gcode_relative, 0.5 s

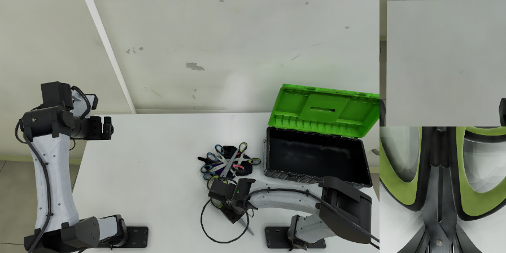R 88 -102 13, 1 0 -100, 67 -74 0, 20. L 274 350 302, 46 -2 -89, -1 -100 2, 98. Camera -98 35 918, 53 3 -85, 1 -100 -3

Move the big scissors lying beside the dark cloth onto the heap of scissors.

T1 G91 G1 X1.1 Y-0.5 Z64.4 A0.5 B0.2 C-2.7 S0.0
T2 G91 G1 X-13.5 Y-64.5 Z-29.1 A0.2 B2.8 C-3.0 S39.6
